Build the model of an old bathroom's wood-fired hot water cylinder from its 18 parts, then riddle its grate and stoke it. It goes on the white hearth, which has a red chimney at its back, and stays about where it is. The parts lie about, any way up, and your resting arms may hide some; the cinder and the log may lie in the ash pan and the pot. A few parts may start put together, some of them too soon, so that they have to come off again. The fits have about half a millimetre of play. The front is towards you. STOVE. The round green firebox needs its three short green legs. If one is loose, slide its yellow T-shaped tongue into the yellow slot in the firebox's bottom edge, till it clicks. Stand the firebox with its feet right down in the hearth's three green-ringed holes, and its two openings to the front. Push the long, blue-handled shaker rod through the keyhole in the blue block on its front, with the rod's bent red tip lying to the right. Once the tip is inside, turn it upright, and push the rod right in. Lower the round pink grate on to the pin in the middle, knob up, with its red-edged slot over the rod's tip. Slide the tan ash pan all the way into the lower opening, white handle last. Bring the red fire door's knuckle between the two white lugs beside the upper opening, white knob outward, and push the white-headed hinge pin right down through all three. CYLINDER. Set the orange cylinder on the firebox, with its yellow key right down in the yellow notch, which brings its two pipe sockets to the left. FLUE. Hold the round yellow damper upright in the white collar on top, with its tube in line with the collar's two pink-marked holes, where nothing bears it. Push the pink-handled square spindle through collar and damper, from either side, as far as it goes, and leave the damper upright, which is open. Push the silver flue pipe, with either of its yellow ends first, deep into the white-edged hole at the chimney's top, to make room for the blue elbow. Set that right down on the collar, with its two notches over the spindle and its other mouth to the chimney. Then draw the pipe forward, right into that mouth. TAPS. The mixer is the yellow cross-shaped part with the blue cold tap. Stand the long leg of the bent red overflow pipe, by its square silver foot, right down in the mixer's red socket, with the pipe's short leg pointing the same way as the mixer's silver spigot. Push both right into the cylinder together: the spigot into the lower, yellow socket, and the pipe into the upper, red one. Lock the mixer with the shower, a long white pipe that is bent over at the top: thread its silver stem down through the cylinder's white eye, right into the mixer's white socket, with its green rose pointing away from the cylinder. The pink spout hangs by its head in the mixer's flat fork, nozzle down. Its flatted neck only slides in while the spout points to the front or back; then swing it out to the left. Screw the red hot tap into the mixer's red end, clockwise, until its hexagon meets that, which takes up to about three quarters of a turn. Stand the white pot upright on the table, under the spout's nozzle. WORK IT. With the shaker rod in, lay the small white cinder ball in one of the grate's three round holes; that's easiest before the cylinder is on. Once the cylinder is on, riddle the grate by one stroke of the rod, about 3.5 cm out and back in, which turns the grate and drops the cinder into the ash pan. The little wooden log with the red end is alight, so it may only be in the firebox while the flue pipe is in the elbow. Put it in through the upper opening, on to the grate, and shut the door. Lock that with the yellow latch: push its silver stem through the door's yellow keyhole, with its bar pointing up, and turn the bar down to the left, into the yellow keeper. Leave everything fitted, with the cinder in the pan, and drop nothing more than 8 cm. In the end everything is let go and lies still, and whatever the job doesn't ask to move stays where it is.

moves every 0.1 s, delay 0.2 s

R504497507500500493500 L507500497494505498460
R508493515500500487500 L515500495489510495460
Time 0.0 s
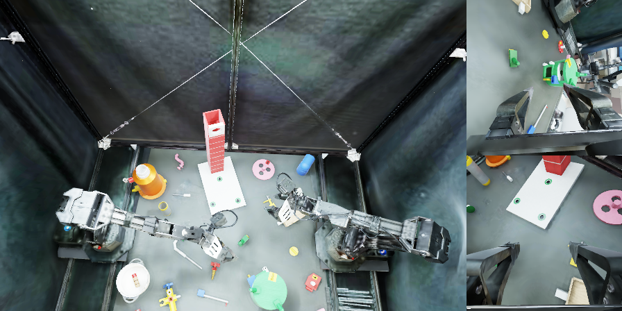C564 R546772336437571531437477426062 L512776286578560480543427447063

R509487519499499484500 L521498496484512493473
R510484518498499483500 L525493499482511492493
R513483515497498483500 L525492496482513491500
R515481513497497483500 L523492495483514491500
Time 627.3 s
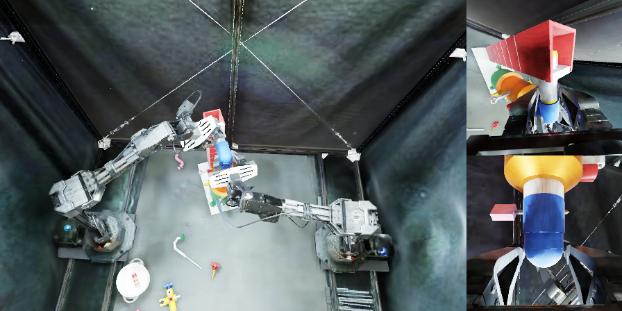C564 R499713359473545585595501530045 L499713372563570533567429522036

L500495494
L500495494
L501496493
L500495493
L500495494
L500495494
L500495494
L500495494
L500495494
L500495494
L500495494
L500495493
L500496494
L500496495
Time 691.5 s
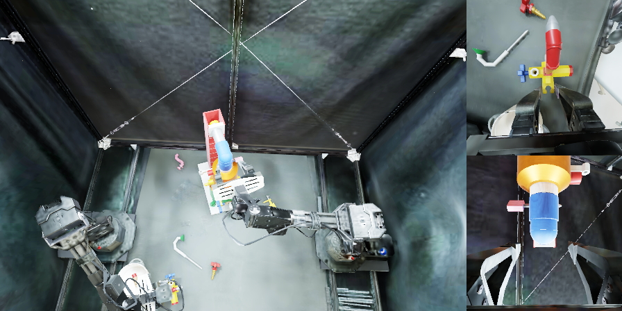C564 R503707347473546584595500530061 L451793256542589516528504404024

L511487526497499503490
L512484527497501504490
L516481535496501504490
L521475543494501502490
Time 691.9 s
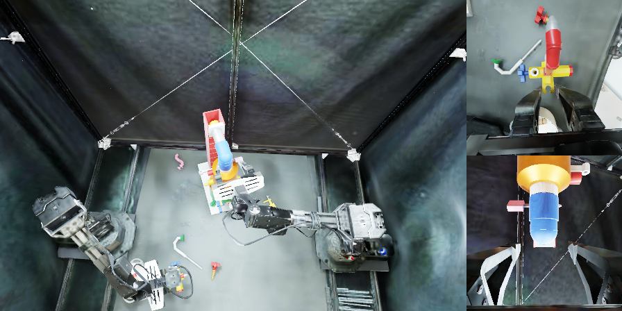C564 R503707347473546584595500530061 L455789266537592515527505404024

L525469546492502500490
L524470544493500498490
L522472539494499496490
L520474534495500495490
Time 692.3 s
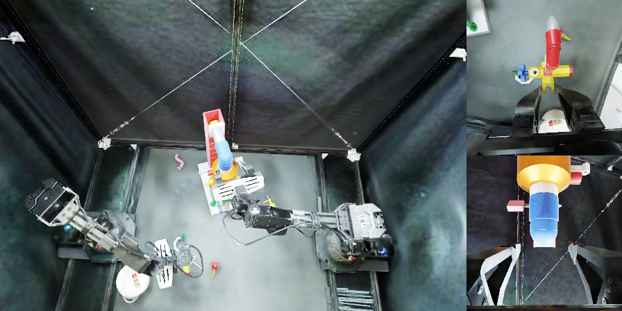C564 R503707347473546584595500530061 L461782282533594509522502403024

L515480523496500495490
L514481525497499495490
L514479529498500494490
L516477536498499493490
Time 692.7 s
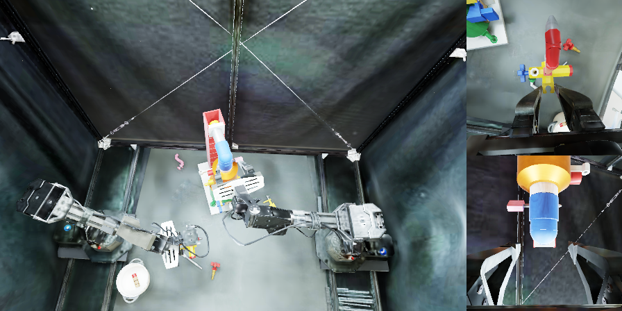C564 R503707347473546584595500530061 L466776293534594506521498402024

L514480527498498494490
L511481528498498494490
L509480532499499493490
L509478541500497493490
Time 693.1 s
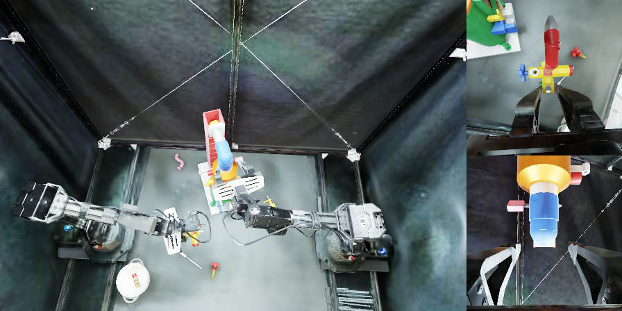C564 R503707347473546584595500530061 L468772303537593505521497402024

L509481530500497494490
L506482530500497494490
L504482534501498493490
L502480543502496493490
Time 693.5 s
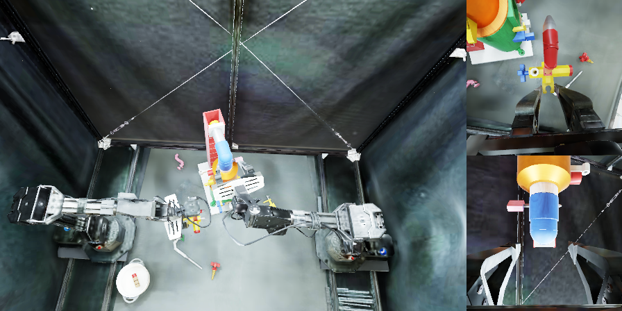C564 R503707347473546584595500530061 L469768314540591506522496402024

L504482532501496494490
L502483530501496494490
L499484531502496494490
L498484534502496494490
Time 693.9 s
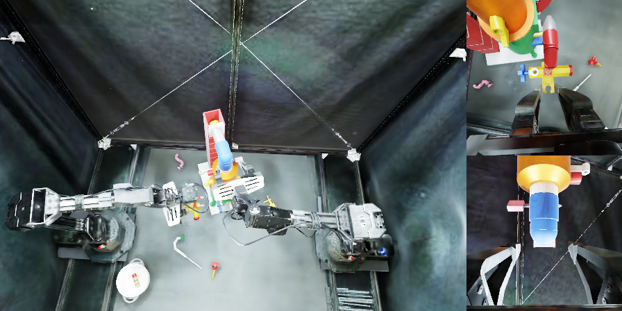C564 R503707347473546584595500530061 L468765325543590508524497403024

L499485530502496494490
L501486522502497495490
L505487519502498495490
L507488517502498496490
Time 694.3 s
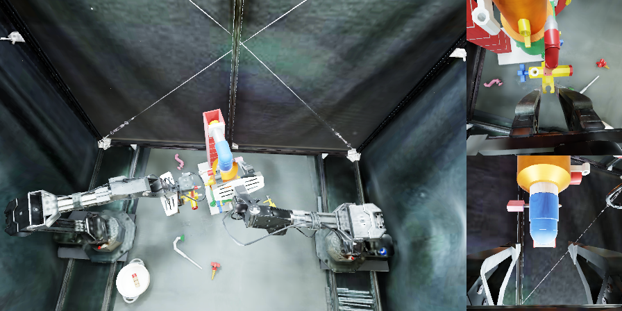C564 R503707347473546584595500530061 L466763335545589511527498404024

L507489517501497496490
L507490516501498496490
L507492515501498497490
L507492515501498497490
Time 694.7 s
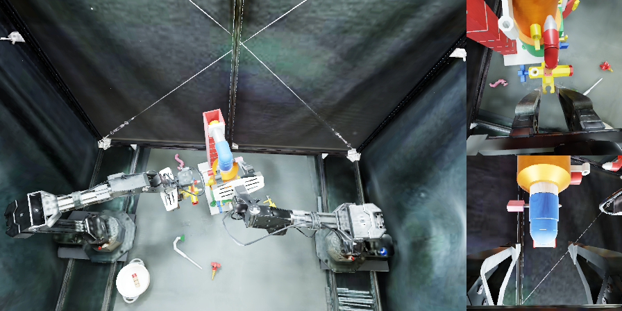C564 R503707347473546584595500530061 L466762339546588513528499404024

L507491514502498497490
L505493510501499497490
L504493507
L505494505
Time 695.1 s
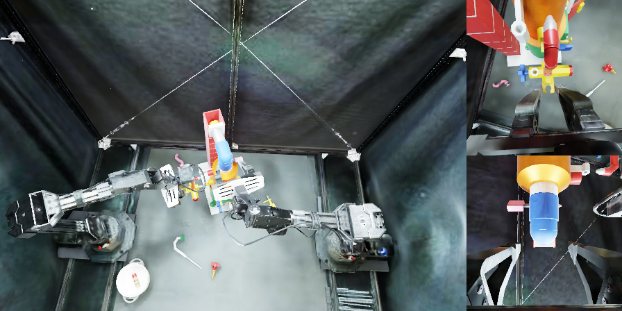C564 R503707347473546584595500530061 L466762342546588514529500404024

L505493505
L505493505
L504494505
L504494505
L504494505
L504494505
L504495505
L504494505
L503494504
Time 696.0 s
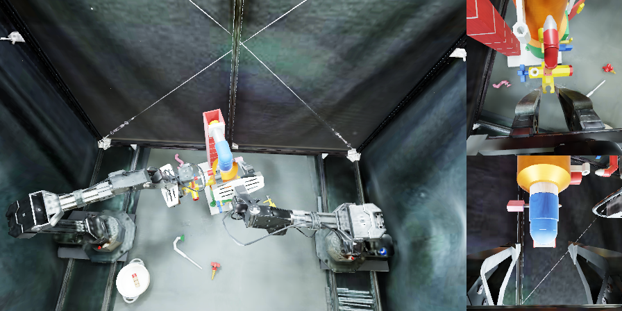C564 R503707347473546584595500530061 L466762342547587514529499404024

L504494503
L504494504
L504494504
L504494503
L504495504
L504495503
L504494503
L506495504
L508495505
L510493506
L511491507501499497490
L509492506
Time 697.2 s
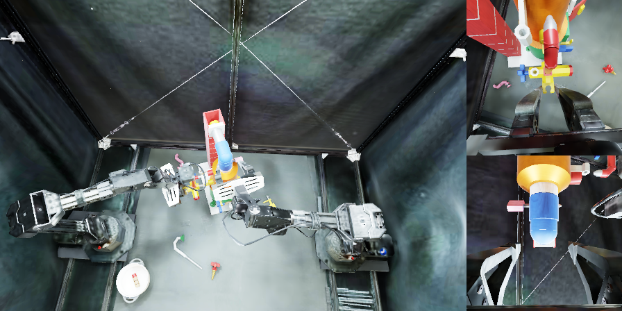C564 R503707347473546584595500530061 L467761343547587514530499404024

L509493505
L511494505
L511494505
L511494505
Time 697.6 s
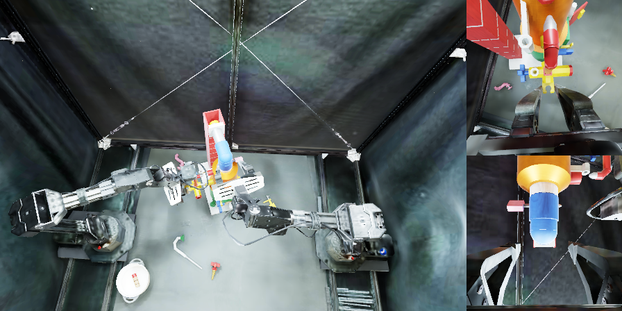C564 R503707347473546584595500530061 L469761344548587514530499405024

L508494504
L506495503
L504495502
L504495502
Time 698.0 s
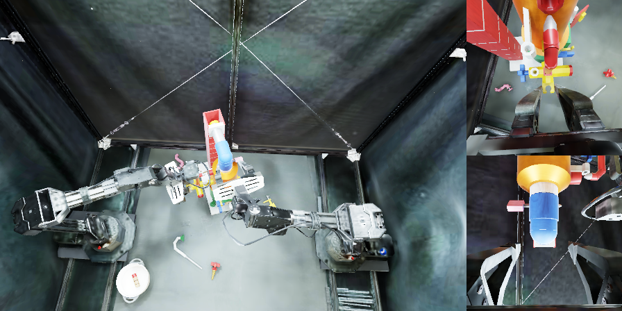C564 R503707347473546584595500530061 L471761344547587515530499405024

L504496502
L504496502
L504496502
L504496502
L504495502
L503496501
L503496501
L503496501
L503496501
L503496502
L503496501
L503496501
L503496501
L504497501500500500490
L505495501
L506495501
L506495500501500499490
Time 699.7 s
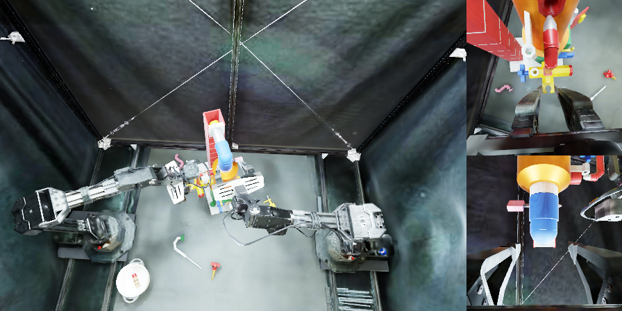C564 R503707347473546584595500530061 L471760345548587515530499405024

L506496500
L507497500
L507497501
L507496502
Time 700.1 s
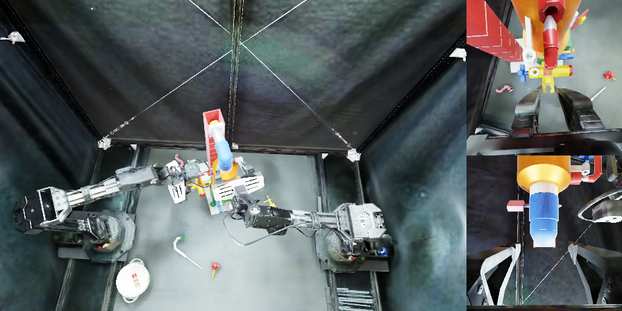C564 R503707347473546584595500530061 L472760345548587515531500405024

L507496501
L505497501
L503497501
L502497501
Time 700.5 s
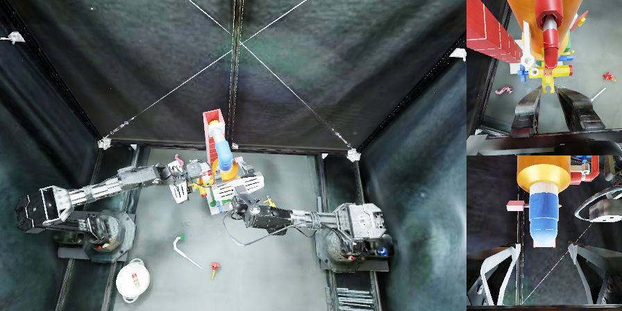C564 R503707347473546584595500530061 L474760345547587515530500405024

L502497501
L502497502
L502497501
L502497502
L502497501
L502497501
L502497501
L502497501
L502497501
L502497501
L502497501
L502497501
L502497501
L502497501
L502497502
L502497501
L502497501
L502498501
L502497501
L502497502
L502497501
L502497501
L504498502
L506498503
L507497502
L508496502
L508496502
L508496502
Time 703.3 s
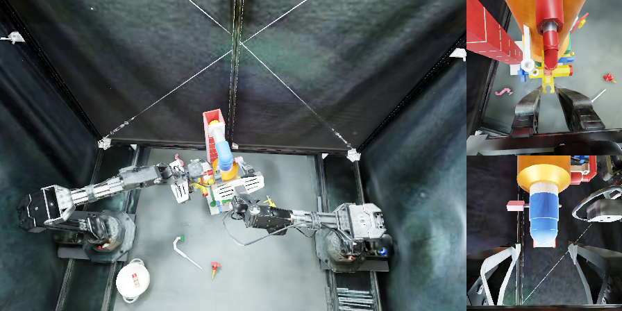C564 R503707347473546584595500530061 L475760346548587515530500405024

L505497501
L503498501
L502499500
L502497501
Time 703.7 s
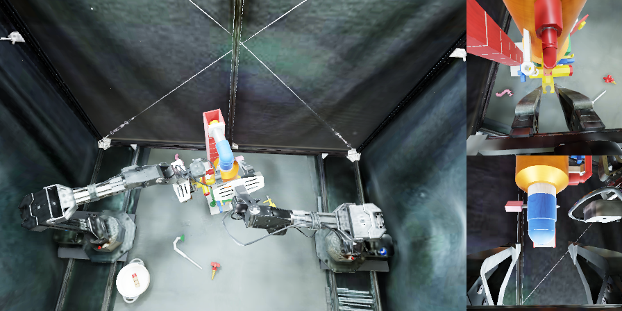C564 R503707347473546584595500530061 L476760346548587515530500405024

L502499500
L502498500
L502498500
hold
hold
L502498500
hold
L502498500
L501498500
hold
L501498500
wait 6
L501499501500500499518
L501500500500500500518
L500499500500500500514
L498502499
L497502499
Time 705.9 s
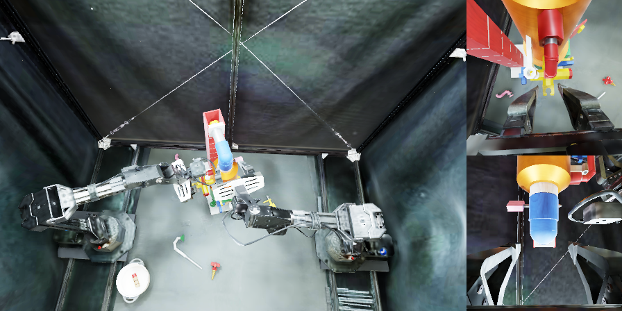C564 R503707347473546584595500530061 L477759346549586515531500405039

L497502499
L497502500
L491491498
L486480497
L482474494499496501490
L481475492498492501490
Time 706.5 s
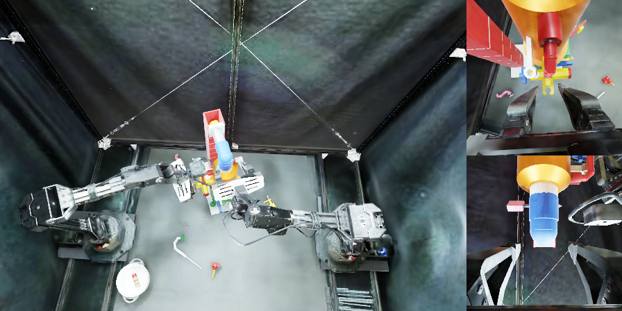C564 R503707347473546584595500530061 L477757346549586515530499405040

L483484492497486502495
L488492490495483502500
L490499489495482503500
L490501489495481503500
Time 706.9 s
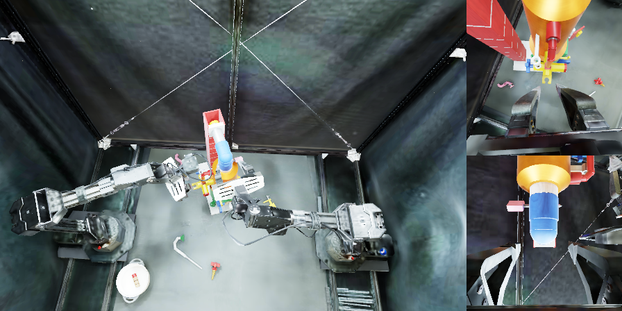C564 R503707347473546584595500530061 L472750344547586518543496410031

L488506488494480503500
L487510487494480504500
L487514486494480505500
L487517485495481505500
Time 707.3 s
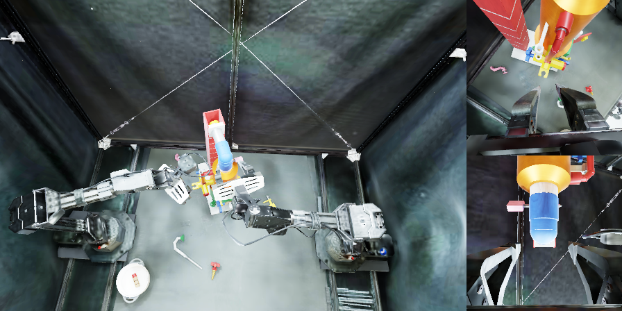C564 R503707347473546584595500530061 L470750340542588522564488424031

L487520484495481505500
L486522484494481506500
L487523484494481506500
L487524483495480506500
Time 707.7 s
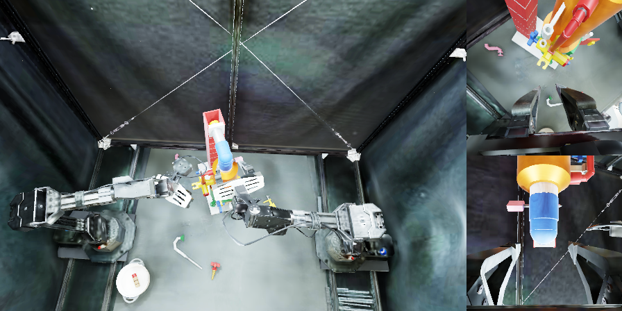C564 R503707347473546584595500530061 L468753335536590524581483444031

L487525482495480506500
L487526482495480506500
L487527482495481506500
L487527482495481506500
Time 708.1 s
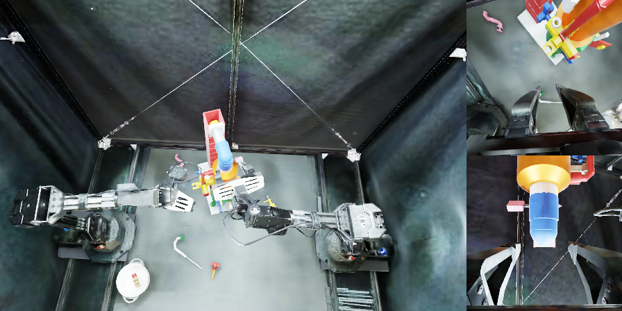C564 R503707347473546584595500530061 L466759328529593524593479469031

L486528481495480506500
L486529480494480506500
L486530480494480506500
L486530480494480506500
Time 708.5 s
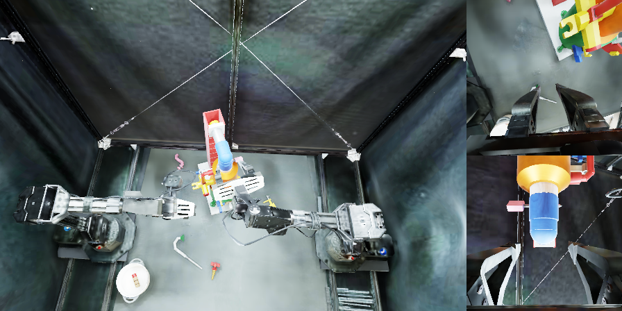C564 R503707347473546584595500530061 L465766321522595522598479496031

L486529479495481506500
L486529480495481506500
L485530480495480506500
L485530481495480506500
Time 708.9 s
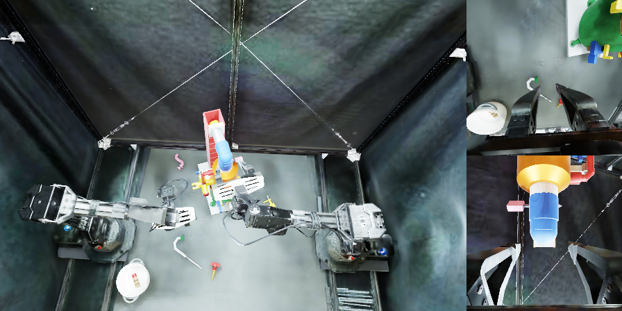C564 R503707347473546584595500530061 L464773314515597517595481523031

L485529481495480506500
L485528481495480506500
L485527481495480506500
L484527481495481506500
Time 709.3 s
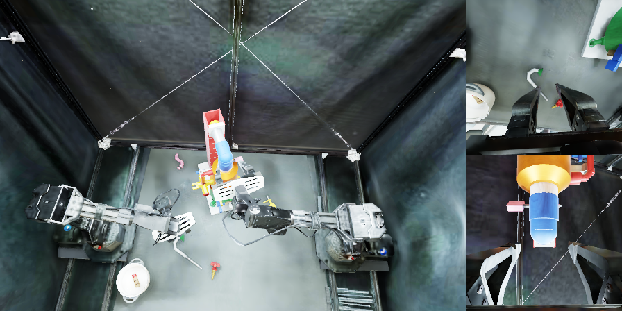C564 R503707347473546584595500530061 L462781306510599512586485549031

L484525483495482506500
L484523486495484506500
L484520489497487506500
L484516491498489506500
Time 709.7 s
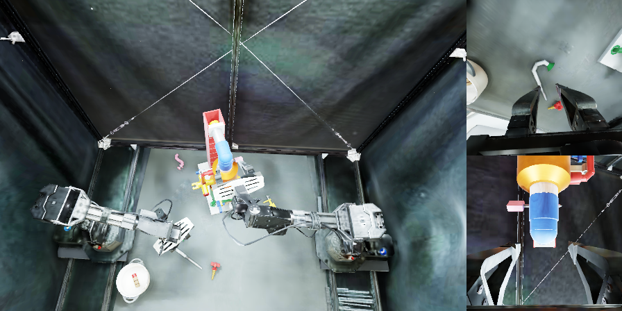C564 R503707347473546584595500530061 L461788299507600505572492569031

L485514493498491505500
L485513495498492505500
L485513495499492505500
L485512495499493505500
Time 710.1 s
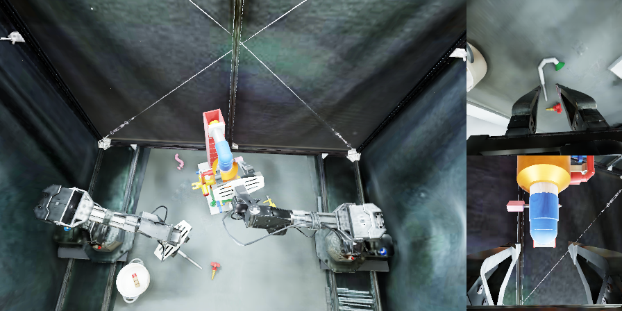C564 R503707347473546584595500530061 L460792295505600501562496579031

L485511497499495505500
L487508501500498505500
L489505503501499505500
L489505503501500504500
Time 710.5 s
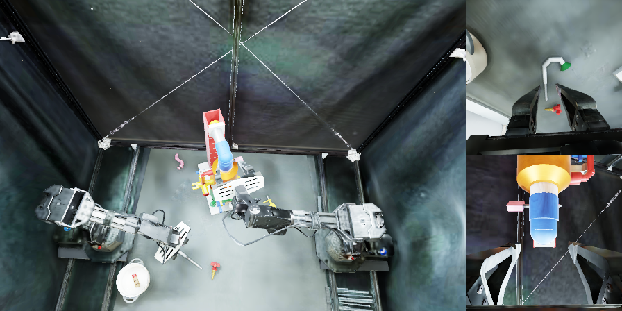C564 R503707347473546584595500530061 L460793293506600499556498583031

L489505504501500504500
L490504503501500504500
L488505503501500505500
L489505504501499504500
L489505504501499504500
L489505503501500504500
L489505503501500504500
L489505503501500504500
L489505504501500505500
L489505504501500505500
L489505503501499504500
L489504503501500504500
L489504503501500504500
L487513504501500505500
L485522504502500506500
L485520505502499506500
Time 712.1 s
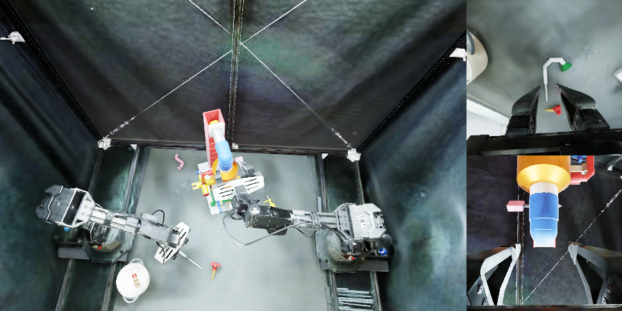C564 R503707347473546584595500530061 L460794293505600499555498583031

L483520504502500506500
L482520505501500506500
L482520504501500506500
L484517504501500506500
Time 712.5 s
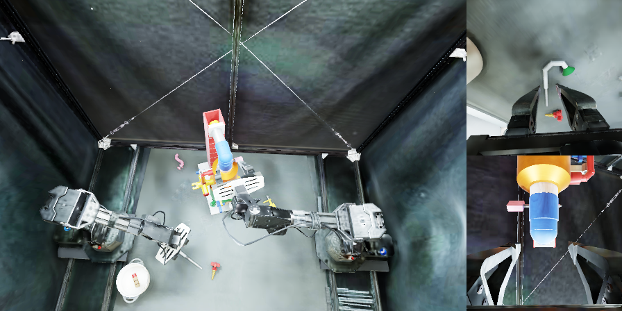C564 R503707347473546584595500530061 L459799294504600499555498583031

L484516504501500506500
L484515504501500505500
L484515504502500505500
L484514504501500505500
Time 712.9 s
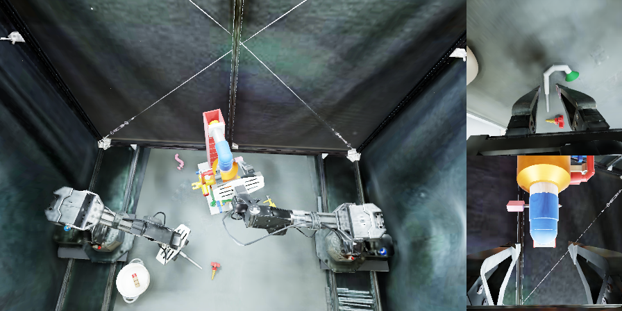C564 R503707347473546584595500530061 L458803294503600499555499583031

L486510504501500505500
L488505503501500504500
L488504503501500504500
L488504503501500504500
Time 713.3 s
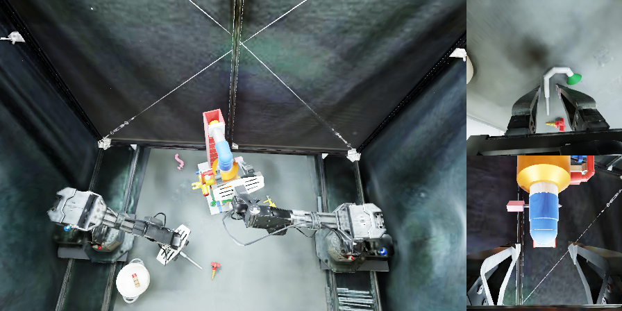C564 R503707347473546584595500530061 L459805294504600499555498583031

L487504503501500505500
L487504503501500505500
L487504503501500505500
L488504503501500504500
L488504503501500504500
L488504503501500504500
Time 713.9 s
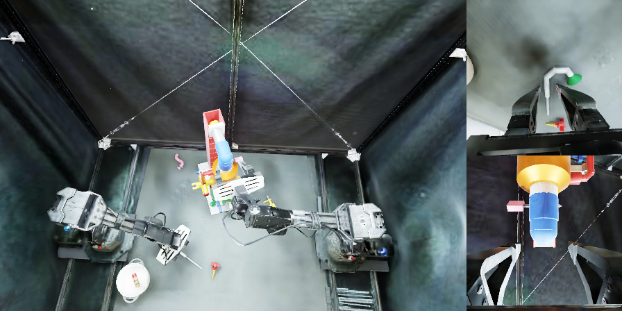C564 R503707347473546584595500530061 L458805294503600499555499583031

L488504503501500504500
L487504503501500504500
L487504503501500505500
L487504503501500505500
L487504503501500505500
L488504503501500504500
L488504503501500504500
L488504503501500504500
L490503502501500503500
L492503502
L490503502501500503500
L486504503501501505500
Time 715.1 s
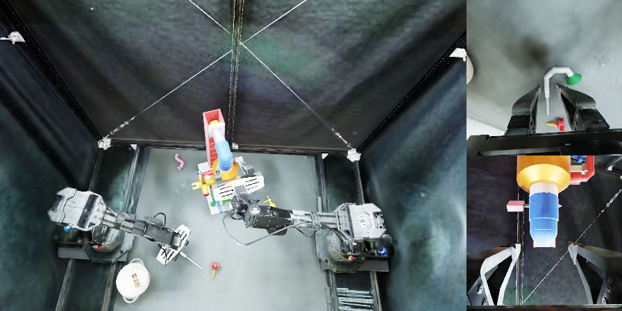C564 R503707347473546584595500530061 L459805294504600499555499583031

L485505503501501505500
L482506504501501506500
L481506505501501507500
L479507505501500507500
L483506505501499506469
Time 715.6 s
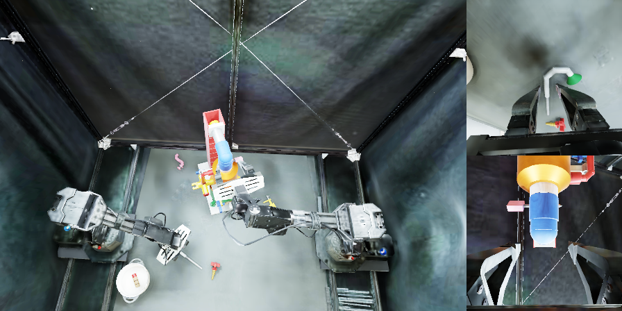C564 R503707347473546584595500530061 L459805294504600499555498583031

L486505504501500505469
L487504503501500505484
L486504503501500505492
L486504504501500505492
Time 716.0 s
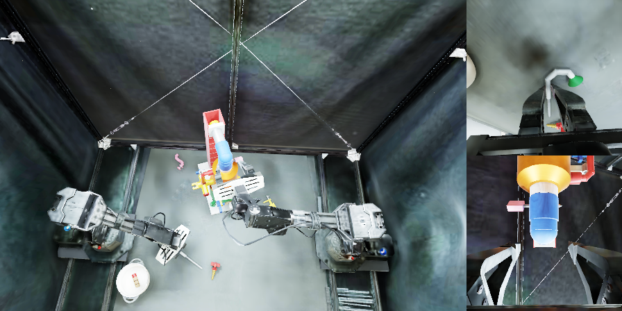C564 R503707347473546584595500530061 L457805294502600499556499583010

L487504504501499505492
L487504504501499505492
L487504504501500505492
L487504504501500505492
L486504504501500505492
L486505504501500505492
L487504503501500505492
L486504504501500505492
L486504504501500505492
L487504504501500505492
L486505504501500505492
L487504504501500505492
L486504504501500505492
L495487502500500502492
L503468500500500499492
L502457510497502497492
L495456521494504497492
L491456532491506496492
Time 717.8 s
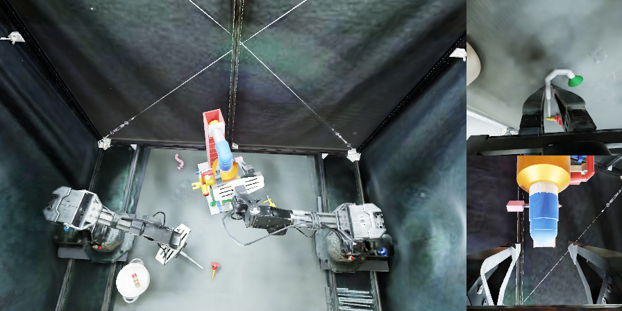C564 R503707347473546584595500530061 L459799293504600498557499582010

L489457536490508494492
L489459532490510491492
L491461527491511489492
L492464520493513489492
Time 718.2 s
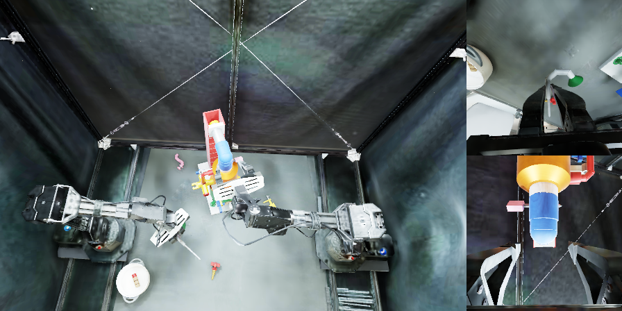C564 R503707347473546584595500530061 L459783303513598488566501575010

L493466516494514488492
L495468513496515488492
L497470512497514488492
L498471509498515488492
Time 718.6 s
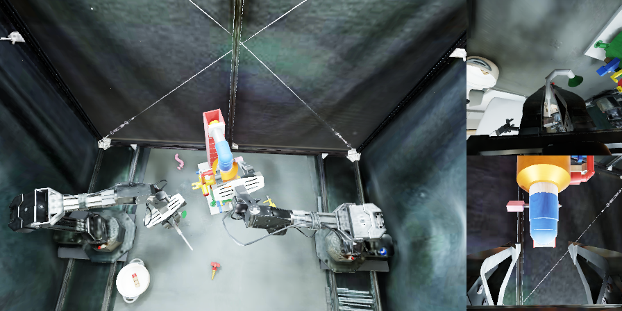C564 R503707347473546584595500530061 L458769311526594477578494562010

L498472509498515487492
L499473508499515487492
L500474508500514487492
L501475506501515487492
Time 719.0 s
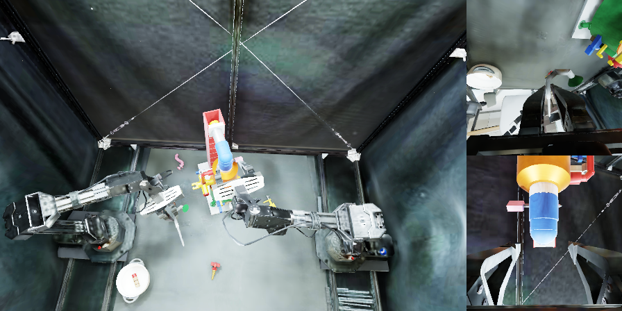C564 R503707347473546584595500530061 L459759315536588470587479545010

L501475506502515487492
L501476506502515487492
L502477506503515487492
L502478506503515487492
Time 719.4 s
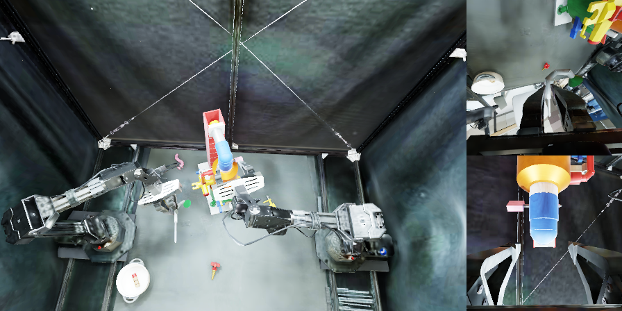C564 R503707347473546584595500530061 L461749317545582465589462526010

L502478506503515487492
L503479506503515487492
L503479505504515487492
L504480505504515487492
